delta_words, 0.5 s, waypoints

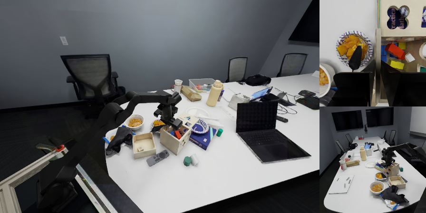R 71 520 515, 16 97 18, 74 0 -67, 8. Camera 643, 2 59 81, 100 -3 0

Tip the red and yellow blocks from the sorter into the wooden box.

R left 4 up 39 near 3 cw 1 close 8
